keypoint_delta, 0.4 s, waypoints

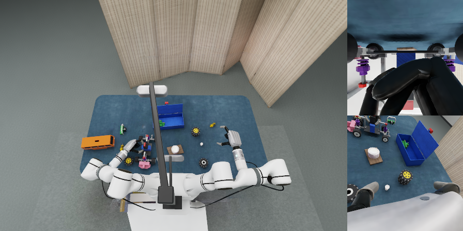R 301 1044 413, -72 55 41, 25 -34 91, 98, tips -5 66 147, -11 154 152, -14 79 81, -30 80 71, -46 83 61. L -246 1226 389, 94 33 -7, 7 1 100, 29, tips 0 90 124, 20 119 148, 18 80 81, 34 81 71, 54 79 71. Camera 1288, -1 88 48, 100 1 0

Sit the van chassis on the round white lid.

L645462489498500488505501546t500500500i500500500
